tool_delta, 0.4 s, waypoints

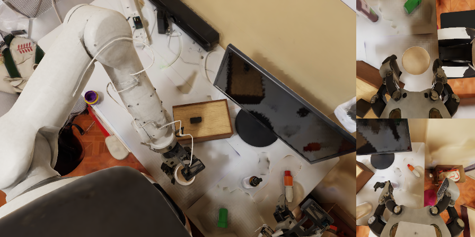R 351 848 -38, 56 60 57, 70 3 -71, 120. L 22 963 82, 40 76 -51, -79 0 -62, 86. Camera 1041, 0 96 27, 100 0 0

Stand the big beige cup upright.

L498500501500499501440
